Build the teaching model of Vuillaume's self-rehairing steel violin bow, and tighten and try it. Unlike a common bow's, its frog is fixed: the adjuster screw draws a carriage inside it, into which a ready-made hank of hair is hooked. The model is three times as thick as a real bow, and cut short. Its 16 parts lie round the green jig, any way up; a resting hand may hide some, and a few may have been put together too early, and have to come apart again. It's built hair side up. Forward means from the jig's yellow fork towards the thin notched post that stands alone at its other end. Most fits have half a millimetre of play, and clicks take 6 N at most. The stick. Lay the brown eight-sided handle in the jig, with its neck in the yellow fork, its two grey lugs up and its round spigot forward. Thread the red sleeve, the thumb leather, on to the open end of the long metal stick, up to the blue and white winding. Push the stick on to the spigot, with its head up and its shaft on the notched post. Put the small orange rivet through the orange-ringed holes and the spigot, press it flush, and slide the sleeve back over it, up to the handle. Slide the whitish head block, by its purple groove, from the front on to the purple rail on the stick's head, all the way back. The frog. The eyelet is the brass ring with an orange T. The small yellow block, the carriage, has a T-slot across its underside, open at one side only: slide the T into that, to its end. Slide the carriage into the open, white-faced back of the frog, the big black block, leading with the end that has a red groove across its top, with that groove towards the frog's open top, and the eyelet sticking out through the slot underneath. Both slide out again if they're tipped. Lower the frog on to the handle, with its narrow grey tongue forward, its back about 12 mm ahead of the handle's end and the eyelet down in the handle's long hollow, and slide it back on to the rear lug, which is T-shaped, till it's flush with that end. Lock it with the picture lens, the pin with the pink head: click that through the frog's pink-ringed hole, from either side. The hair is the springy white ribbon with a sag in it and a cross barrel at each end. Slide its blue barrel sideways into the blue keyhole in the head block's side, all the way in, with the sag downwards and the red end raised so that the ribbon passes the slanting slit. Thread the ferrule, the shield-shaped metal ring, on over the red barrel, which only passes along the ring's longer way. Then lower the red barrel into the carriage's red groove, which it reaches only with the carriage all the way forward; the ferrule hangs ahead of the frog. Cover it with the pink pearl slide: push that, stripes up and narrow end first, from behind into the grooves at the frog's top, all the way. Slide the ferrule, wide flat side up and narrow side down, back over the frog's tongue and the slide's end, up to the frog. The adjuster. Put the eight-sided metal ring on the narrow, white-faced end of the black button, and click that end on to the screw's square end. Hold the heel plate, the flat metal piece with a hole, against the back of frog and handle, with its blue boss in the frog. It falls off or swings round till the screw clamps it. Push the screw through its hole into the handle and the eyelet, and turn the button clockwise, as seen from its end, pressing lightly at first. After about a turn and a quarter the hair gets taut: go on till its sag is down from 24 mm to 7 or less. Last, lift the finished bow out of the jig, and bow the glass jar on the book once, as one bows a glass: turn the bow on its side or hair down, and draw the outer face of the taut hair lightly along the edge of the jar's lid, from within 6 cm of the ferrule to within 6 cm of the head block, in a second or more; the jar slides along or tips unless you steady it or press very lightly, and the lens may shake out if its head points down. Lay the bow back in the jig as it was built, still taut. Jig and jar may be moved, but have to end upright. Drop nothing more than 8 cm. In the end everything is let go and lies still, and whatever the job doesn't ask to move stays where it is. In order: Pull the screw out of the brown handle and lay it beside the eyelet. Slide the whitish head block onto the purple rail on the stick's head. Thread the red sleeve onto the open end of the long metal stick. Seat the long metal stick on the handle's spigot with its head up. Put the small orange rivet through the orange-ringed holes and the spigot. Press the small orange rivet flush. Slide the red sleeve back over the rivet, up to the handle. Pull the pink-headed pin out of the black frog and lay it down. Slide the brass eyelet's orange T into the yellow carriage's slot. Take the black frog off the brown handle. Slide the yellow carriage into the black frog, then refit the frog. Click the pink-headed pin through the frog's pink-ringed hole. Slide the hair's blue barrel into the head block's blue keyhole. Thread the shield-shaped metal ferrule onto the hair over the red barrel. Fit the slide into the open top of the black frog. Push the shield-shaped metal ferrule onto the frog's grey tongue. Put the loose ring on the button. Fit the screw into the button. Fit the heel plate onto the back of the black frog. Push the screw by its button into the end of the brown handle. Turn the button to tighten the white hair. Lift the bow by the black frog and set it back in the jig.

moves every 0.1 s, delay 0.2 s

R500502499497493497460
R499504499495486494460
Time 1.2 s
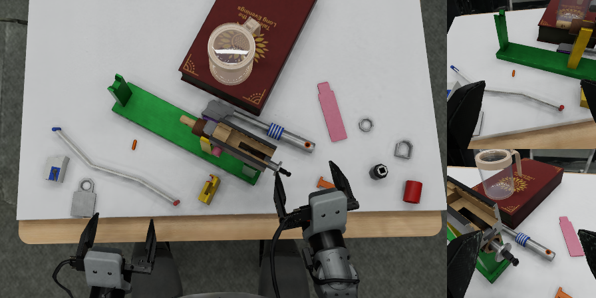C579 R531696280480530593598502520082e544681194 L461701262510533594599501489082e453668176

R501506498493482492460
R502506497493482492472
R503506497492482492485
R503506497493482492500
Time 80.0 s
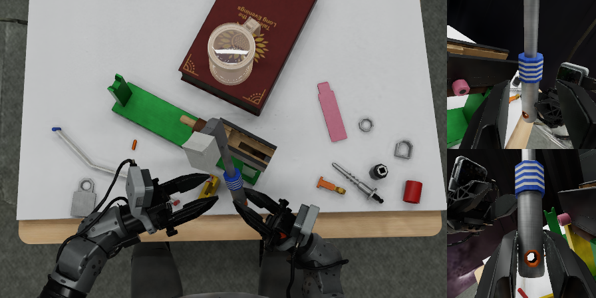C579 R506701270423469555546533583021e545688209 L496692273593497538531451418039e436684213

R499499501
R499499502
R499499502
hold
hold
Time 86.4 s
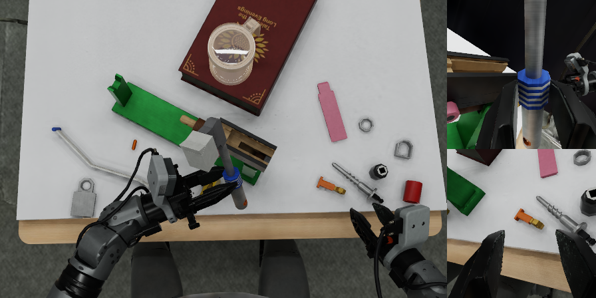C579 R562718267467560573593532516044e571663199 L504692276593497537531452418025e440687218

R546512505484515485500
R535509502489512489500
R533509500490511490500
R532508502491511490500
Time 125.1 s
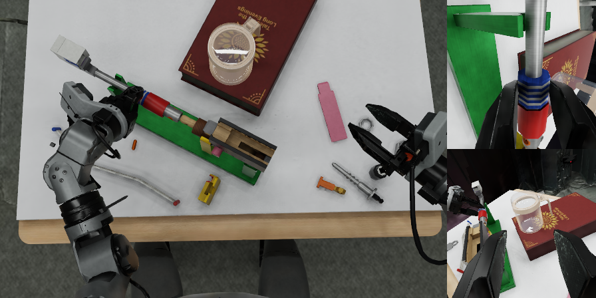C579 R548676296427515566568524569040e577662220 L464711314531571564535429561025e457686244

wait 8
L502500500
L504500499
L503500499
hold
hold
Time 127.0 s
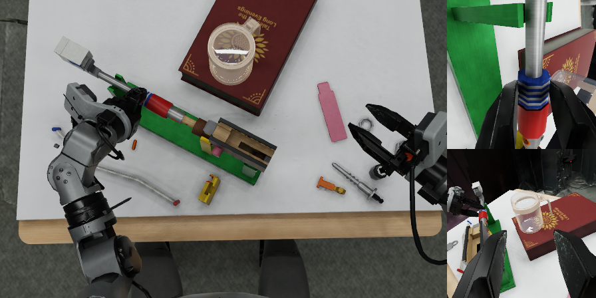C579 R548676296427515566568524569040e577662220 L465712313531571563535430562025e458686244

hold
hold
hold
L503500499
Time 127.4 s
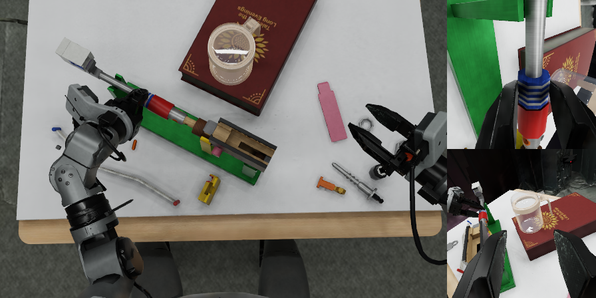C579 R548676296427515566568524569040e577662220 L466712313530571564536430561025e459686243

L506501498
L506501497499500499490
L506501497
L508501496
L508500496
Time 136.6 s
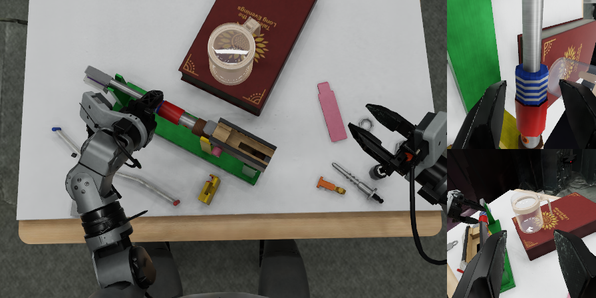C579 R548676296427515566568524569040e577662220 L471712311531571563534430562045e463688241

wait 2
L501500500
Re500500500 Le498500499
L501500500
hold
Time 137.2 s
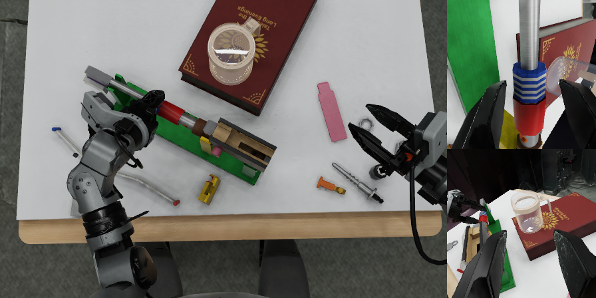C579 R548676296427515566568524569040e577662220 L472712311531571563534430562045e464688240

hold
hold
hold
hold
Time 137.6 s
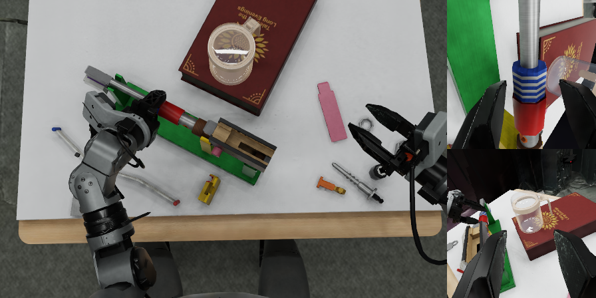C579 R548676296427515566568524569040e577662220 L472712311531571563534430562045e463688240

hold
L497495494
L494489488
L492484484
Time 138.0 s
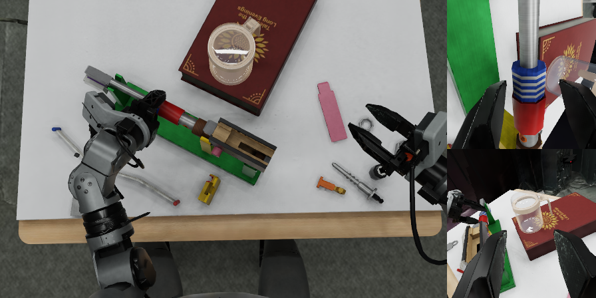C579 R548676296427515566568524569040e577662220 L472712310531571563534430562045e463689240

L493483483
L493489483503506505478
L491496483504511511478
L491502483505514516488
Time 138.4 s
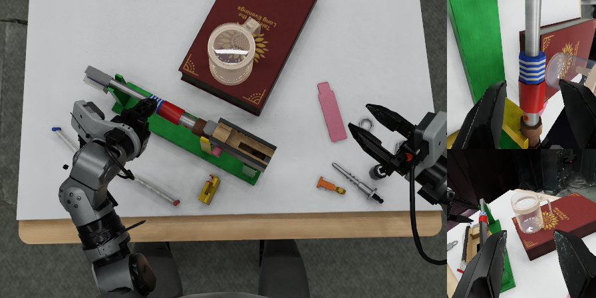C579 R548676296427515566568524569040e577662220 L469707304530571564536430562036e462690237

L492504484506515516500
L493506485506515516500
L492507485506515516500
L492510486505514517500
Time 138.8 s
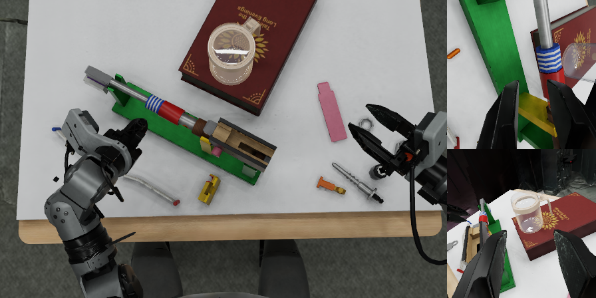C579 R548676296427515566568524569040e577662220 L465708299527572563556434551024e458691233

L490512487505513518500
L490513488505513518500
L489515489505514518500
L489517490505513518500
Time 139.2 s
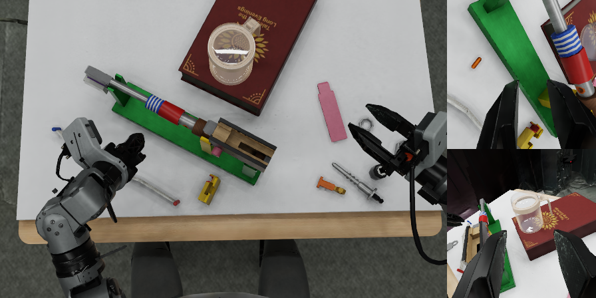C579 R548676296427515566568524569040e577662220 L463711294525573564576444534024e453691228

L489518491505513517500
L490518493505513517500
L489518496506512518500
L490519497506512518500
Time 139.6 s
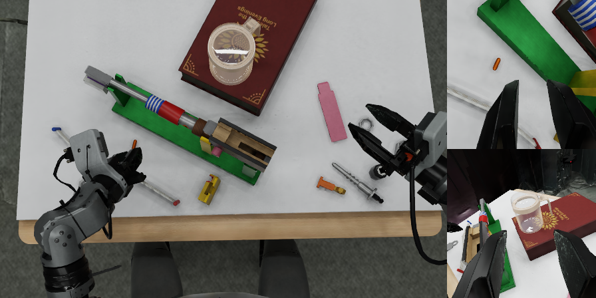C579 R548676296427515566568524569040e577662220 L460717290522573564590459516024e447690222

L489519499507512518500
L490519501506511516500
L489519501505509515500
L489516501504507513500
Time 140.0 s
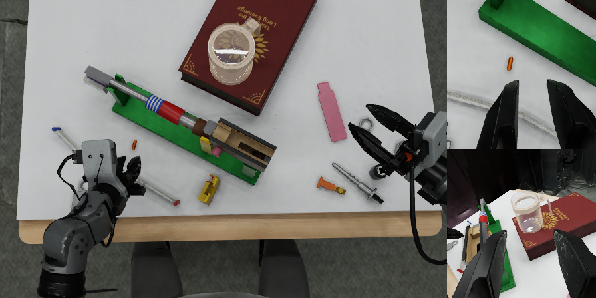C579 R548676296427515566568524569040e577662220 L459723289520572566597477497024e441688218

L489510500502503508500
L490508501502502507500
L490508501502502507500
L489509502502502508500
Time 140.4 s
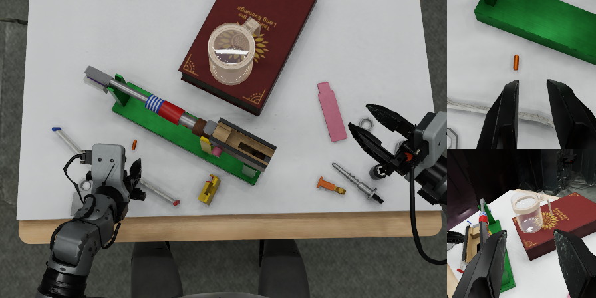C579 R548676296427515566568524569040e577662220 L459728289519571567598488485024e439686217

L488509502502502508500
L488509503503503509500
L488507503503502508500
L489503502502500505500
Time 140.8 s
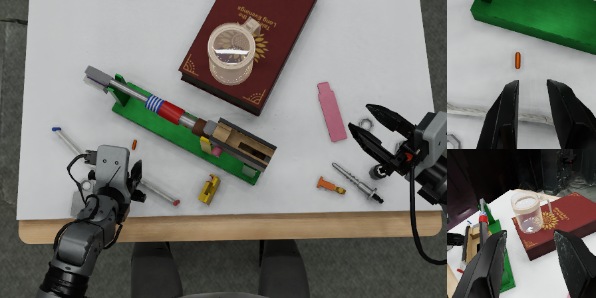C579 R548676296427515566568524569040e577662220 L458731289517571568598496480024e438686217

L490501502501499503500
L490500502501498503500
L490500501500498503500
L490500501500498503500
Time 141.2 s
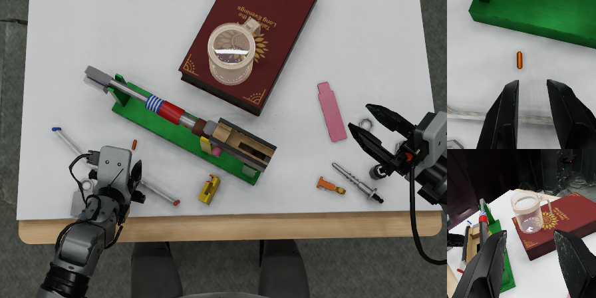C579 R548676296427515566568524569040e577662220 L458732289517571569597498477024e438686217

L490500501500498502500
L490499502501498502500
L490499502501497502500
L490499502501497502500
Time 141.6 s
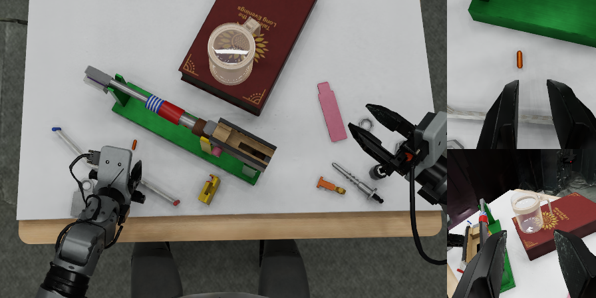C579 R548676296427515566568524569040e577662220 L458732289517571568597498477024e438686217

L490499501501497502500
L490500501501498502500
L491499501501498502500
L490499502501498502500
L490500501500497503500
L490500501500497503500
L491500501500498502500
L492499502
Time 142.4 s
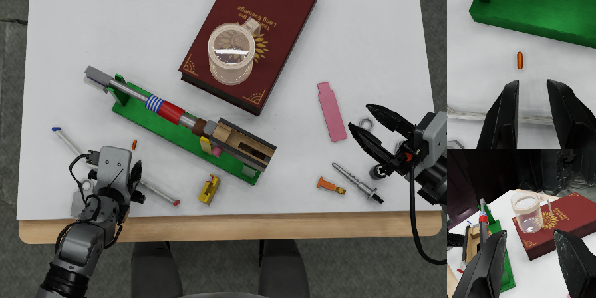C579 R548676296427515566568524569040e577662220 L457733289517571568597499478024e438686217

L492499502
L491499502501498502500
L490499502501497502500
L491499502501497502500
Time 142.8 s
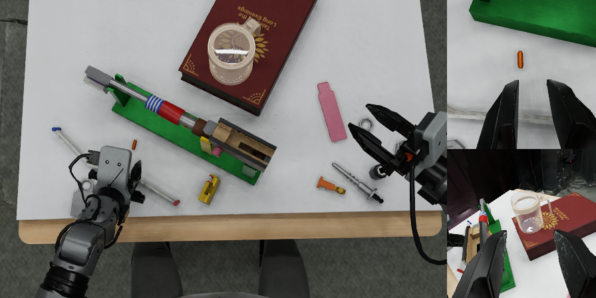C579 R548676296427515566568524569040e577662220 L458732289517571568597499477024e438686217

L491500501501497502500
L491500501500498502500
L491500501
L491500501
L491500501500498502500
L491500501500498502500
L491500501501497502500
L490500501501497502500
L491500501501498502500
L493500501
L492500501
L493500501
L493500501
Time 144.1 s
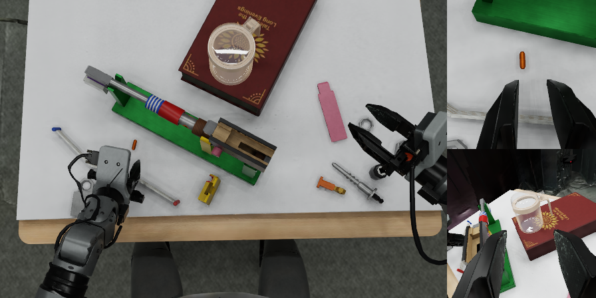C579 R548676296427515566568524569040e577662220 L457732290516571569598499478024e438686217

L493500501
L493500500
L493500501
L493500501
L494500500
L495500501
L495500501
L495500501
L495500501
L495499501
L495499501
L495499501
L495499501
L496499501
L496499501
L496499501
L496499501
L496499501
L496499501
L497500500
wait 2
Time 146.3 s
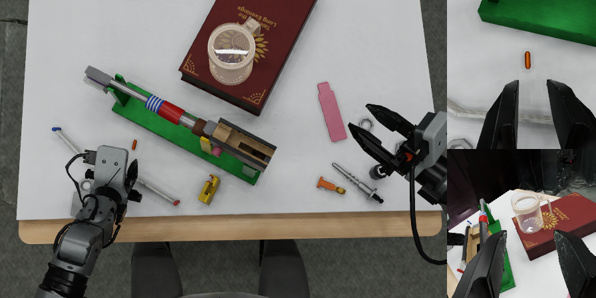C579 R548676296427515566568524569040e577663220 L456732290515571569598500479024e438686217

hold
Re494514500
Re488525501
hold
R502500499
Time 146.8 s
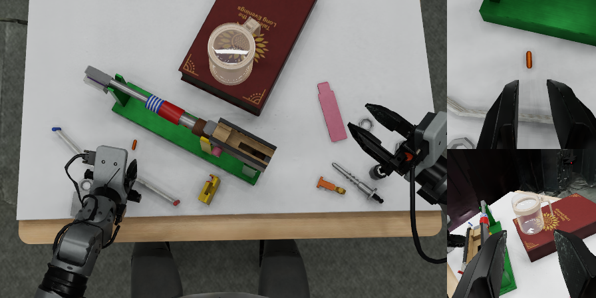C579 R547676296427513567568525569040e576665221 L455732290515570569598500479024e438686217

hold
hold
hold
hold
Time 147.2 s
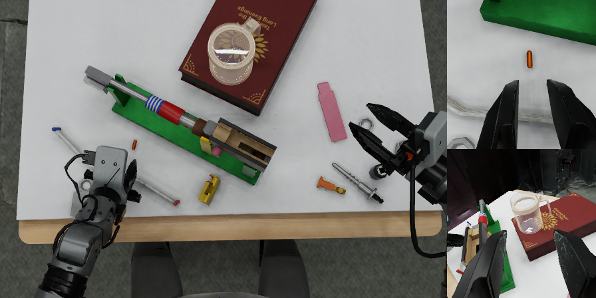C579 R548676296427515567568524569040e574668221 L455732290515571569598500479024e438686217

hold
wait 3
R492488500502500496500 L497500502500498495505
R484476500504500492500 L494501504501497489505
R478467500505499491500 L492501505501496486500
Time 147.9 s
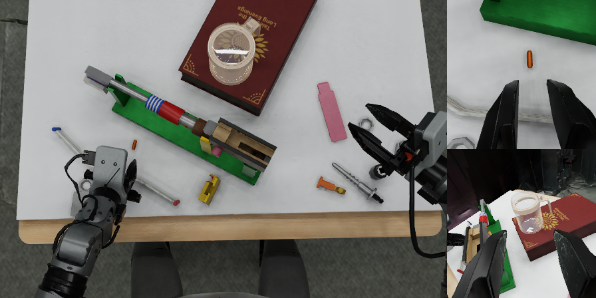C579 R548675296427516567568523569040e575668221 L455732290515570569598500479025e438686217

R474468500505499490500 L492500505501496485500
R472469500505499489500 L492498506501496484500
R471472500505499489500 L492496506502496485500
R469477500505500489500 L492494507502495484500
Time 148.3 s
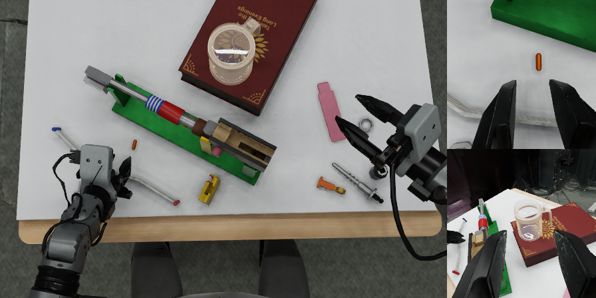C579 R540665297429521567569510571040e577664223 L452733291522568570598486483028e437685217

R466481500505500488500 L492493508502495483500
R469489499504500489500 L493493508502495485500
R468497499503500488500 L493492508502495484500
R465502500503500487500 L494490509502495483500
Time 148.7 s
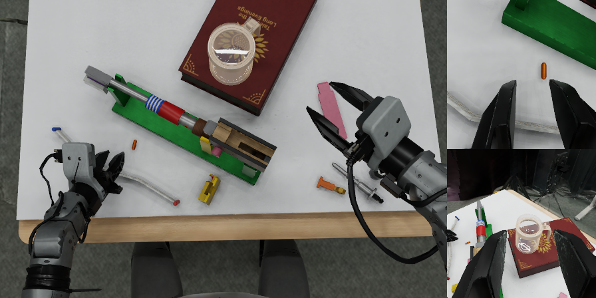C579 R527654297432526568568489572040e578657231 L449732293530561573594467489028e437685218

R468504500502500488500 L495490508502496485500
R469514500501500488500 L495490508502496485500
R468519502501501487500 L495489508502496484500
R468519502502500488500 L495490508502496485500
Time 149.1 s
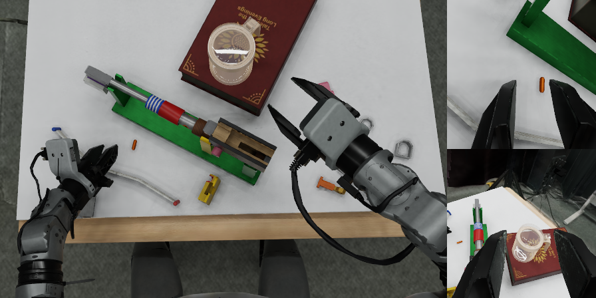C579 R516652297435530570565475572040e576653241 L447729296536555576588453492028e436685220

R470525502501501487500 L497489507501496485500
R471529504502501487500 L497488508501496484500
R469528504503501486500 L498488508501496484500
R472530506504502486500 L498488508501495484500
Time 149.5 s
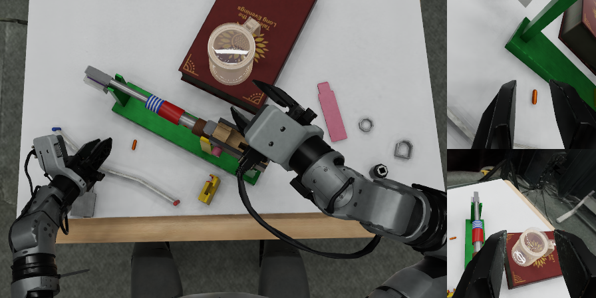C579 R502658297439536570559462571040e567654254 L446726299542546578578437495028e436684223

R474531508505502487500 L499487508502495484500
R476531509505502488500 L501487509502496484500
R477530510506502488500 L503487509502496483500
R477530510506502488500 L504487509502496483500
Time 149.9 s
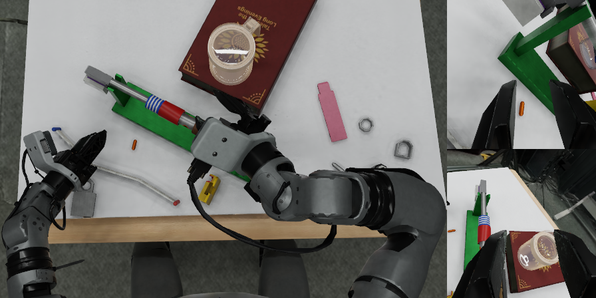C579 R491669297443542571553452570040e555658262 L445722301544538581567425499028e436684225

R478530510507501489500 L504487509502496483500
R479531510507501489500 L505487509502496483500
R478531510507500490500 L506488509502496483500
R477531509506500491500 L507488509502496483500
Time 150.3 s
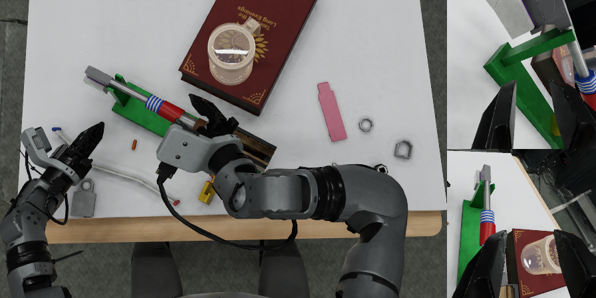C579 R483681300450545574547442567040e545663264 L445719304546529584553415501028e437684228

R479532510507500492500 L508488509502496483500
R480532511507500492500 L510488509502497483500
R481531511507499492500 L510488509503497483500
R483530510506499492500 L510490508503497484500
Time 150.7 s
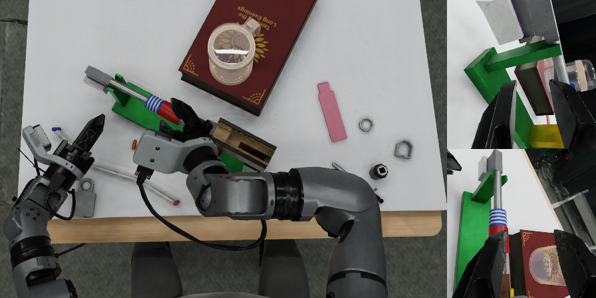C579 R476693302454547576541435565040e537666264 L447716306545520587537407502028e439685230

R485525509506499493500 L510491507502497486500
R487520508505499495500 L510492506502498488500
R490516506505499496500 L509492506502498490500
R491513505504499496500 L507493506502499492500
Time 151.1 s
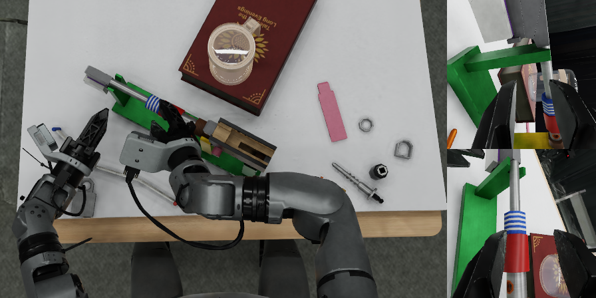C579 R471703304458548577536431563040e530669263 L449714308544513589523403502028e441686231

R492509504504498497500 L507493505502499493500
R494503503503498498500 L508494505502499492500
R495499501503498499500 L510494505502499491500
R494497499503498500500 L511495505502498490500
